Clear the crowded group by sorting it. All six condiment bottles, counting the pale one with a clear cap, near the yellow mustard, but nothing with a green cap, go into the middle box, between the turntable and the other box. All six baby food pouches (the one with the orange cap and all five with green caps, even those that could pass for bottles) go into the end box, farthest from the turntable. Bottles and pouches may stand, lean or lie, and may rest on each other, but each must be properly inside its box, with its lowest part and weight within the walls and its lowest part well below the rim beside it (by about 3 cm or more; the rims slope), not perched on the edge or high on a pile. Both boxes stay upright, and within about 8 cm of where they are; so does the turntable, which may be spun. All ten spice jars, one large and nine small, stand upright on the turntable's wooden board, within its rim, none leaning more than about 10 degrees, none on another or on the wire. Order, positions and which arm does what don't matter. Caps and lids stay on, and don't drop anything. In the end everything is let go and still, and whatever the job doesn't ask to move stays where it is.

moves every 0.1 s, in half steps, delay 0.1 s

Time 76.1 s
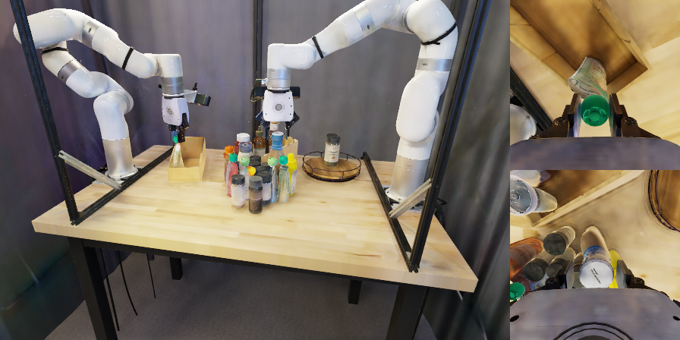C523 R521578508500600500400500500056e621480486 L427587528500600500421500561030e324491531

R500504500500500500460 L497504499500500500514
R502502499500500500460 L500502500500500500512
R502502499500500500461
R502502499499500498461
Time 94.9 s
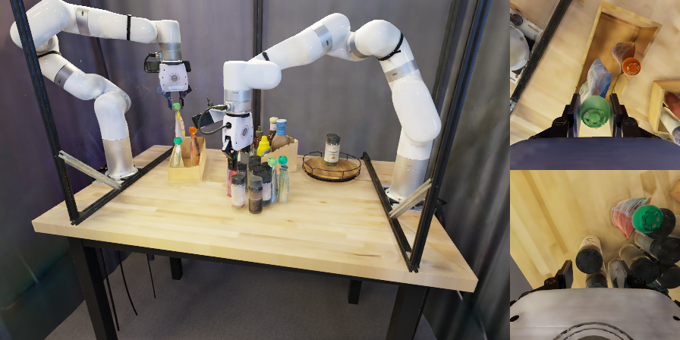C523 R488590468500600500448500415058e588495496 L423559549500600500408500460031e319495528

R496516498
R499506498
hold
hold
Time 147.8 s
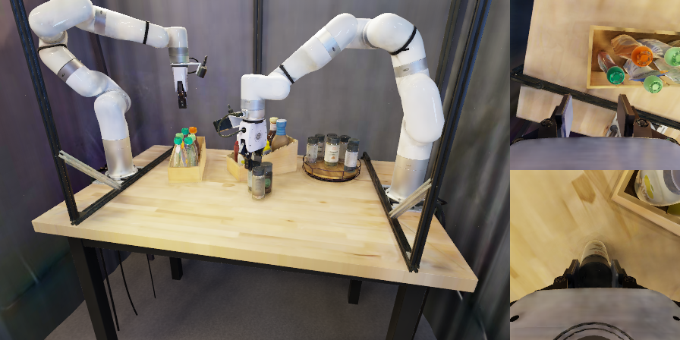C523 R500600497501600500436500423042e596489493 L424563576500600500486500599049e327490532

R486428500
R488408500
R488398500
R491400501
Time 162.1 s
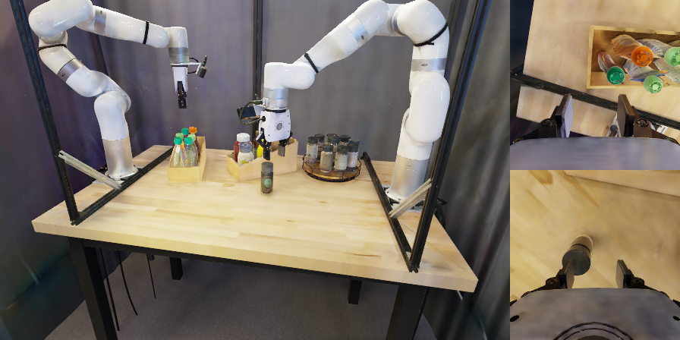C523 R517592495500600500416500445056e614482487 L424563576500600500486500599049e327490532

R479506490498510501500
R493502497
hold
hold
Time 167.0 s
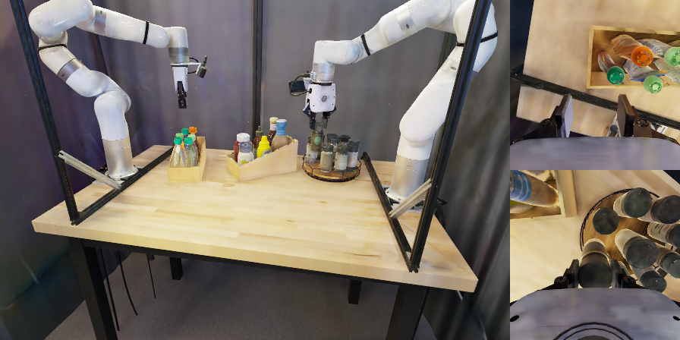C523 R563578535499600501406500466041e647481476 L424563576500600500486500599049e327490532

R505572497
R503560498
R502548499
R499532503
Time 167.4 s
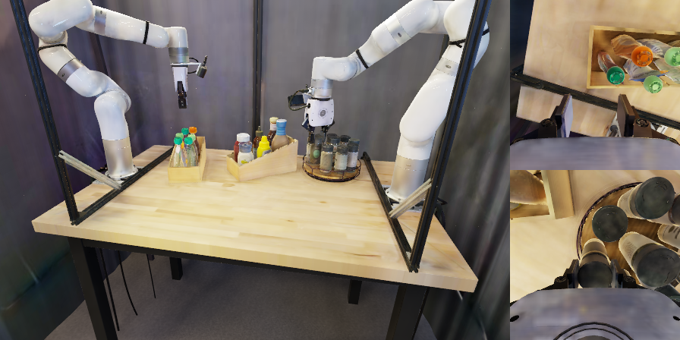C523 R563589535500600501406500466041e643480479 L424563576500600500486500599049e327490532

R501522502
R500512500500500500514
R500506500500500500514
R500502500499500498513
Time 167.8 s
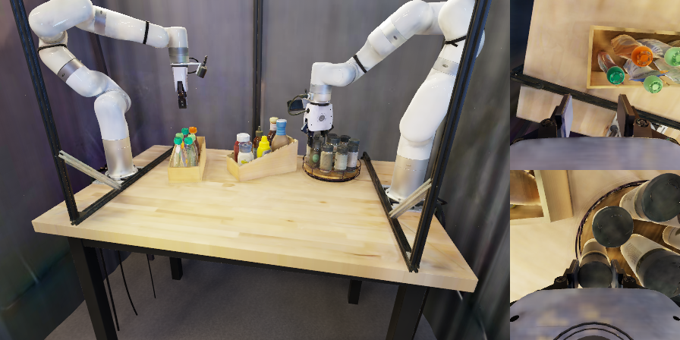C523 R562593535500600500406500466046e640480480 L424563576500600500486500599049e327490532

hold
hold
hold
hold
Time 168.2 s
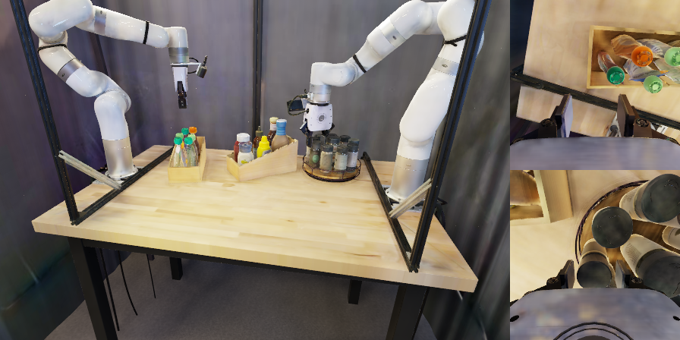C523 R562593535501600500406501466054e641480480 L424563576500600500486500599049e327490532

R497480502
R493458504
R490426506502500503500
R493406504
R501392497
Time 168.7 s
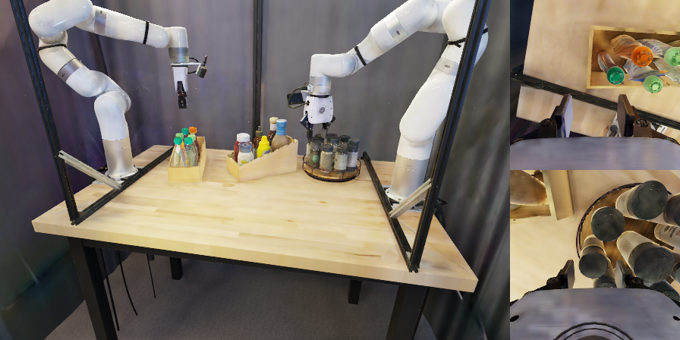C523 R563583535502600499406501466054e644480478 L424563576500600500486500599049e327490532

R511390488
R512418490
R509448492
R507478493
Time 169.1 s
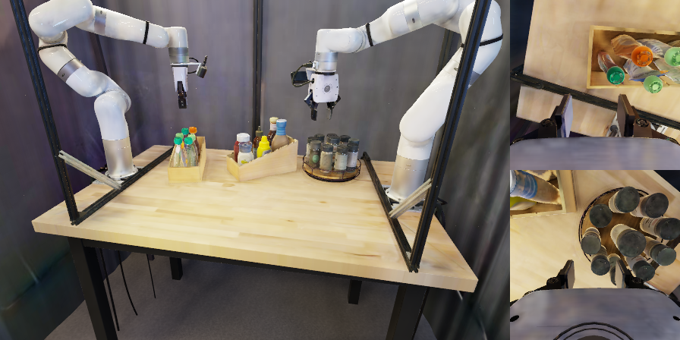C523 R565565533501600500406501466054e651482473 L424563576500600500486500599049e327490532

R500492500
hold
hold
hold
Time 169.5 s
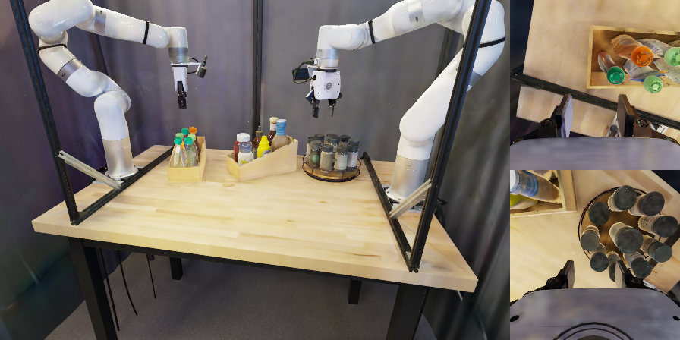C523 R566563533500600500406500466054e653483472 L424563576500600500486500599049e327490532

hold
hold
hold
hold
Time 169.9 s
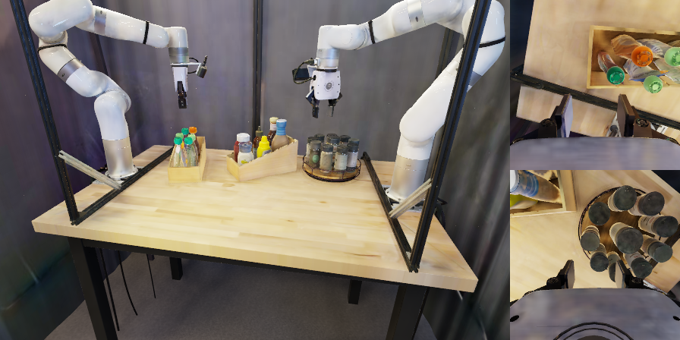C523 R566563533500600500406500466054e653483473 L424563576500600500486500599049e327490532

hold
hold
hold
hold
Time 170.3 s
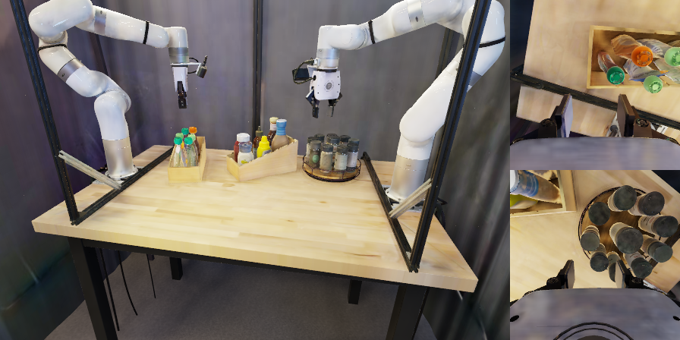C523 R566563533500600500406500466054e653483473 L424563576500600500486500599049e327490532

hold
hold
hold
hold
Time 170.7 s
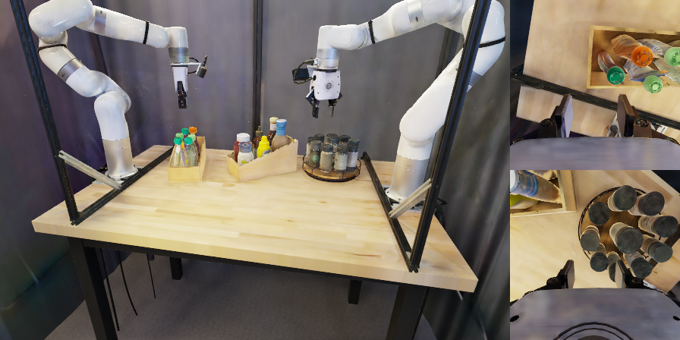C523 R566563533500600500406500466054e653483473 L424563576500600500486500599049e327490532

done
